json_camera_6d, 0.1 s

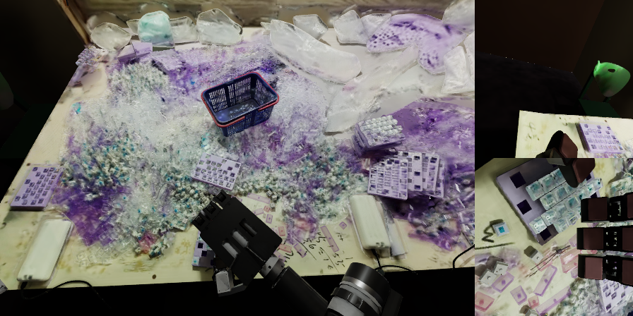R -49 210 529, -86 36 37, -1 -72 69, 31, tips -22 93 159, -30 121 149, -38 143 127, -38 162 102. L -509 166 350, -7 -3 100, 77 63 8, 122, tips -34 -91 164, 70 -223 214, 64 -250 188, 61 -267 155. Camera 619, 2 -53 -85
{"right": {"position": [-0.049, 0.210, 0.529], "rotation": [-0.513, -0.591, -0.623, -0.009, -0.722, 0.692], "gripper": 0.031, "thumb": [-0.022, 0.093, 0.159], "index": [-0.030, 0.121, 0.149], "middle": [-0.038, 0.143, 0.127], "ring": [-0.038, 0.162, 0.102]}, "left": {"position": [-0.509, 0.166, 0.350], "rotation": [0.631, -0.776, 0.022, 0.772, 0.630, 0.077], "gripper": 0.122, "thumb": [-0.034, -0.091, 0.164], "index": [0.070, -0.223, 0.214], "middle": [0.064, -0.250, 0.188], "ring": [0.061, -0.267, 0.155]}}

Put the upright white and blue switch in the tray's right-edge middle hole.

{"right": {"position": [-0.048, 0.210, 0.529], "rotation": [-0.512, -0.594, -0.620, -0.001, -0.722, 0.692], "gripper": 0.040, "thumb": [-0.022, 0.093, 0.159], "index": [-0.029, 0.129, 0.158], "middle": [-0.036, 0.152, 0.135], "ring": [-0.035, 0.171, 0.109]}, "left": {"position": [-0.509, 0.166, 0.350], "rotation": [0.631, -0.776, 0.022, 0.772, 0.630, 0.077], "gripper": 0.122, "thumb": [-0.034, -0.091, 0.164], "index": [0.070, -0.223, 0.214], "middle": [0.064, -0.250, 0.188], "ring": [0.061, -0.267, 0.155]}}
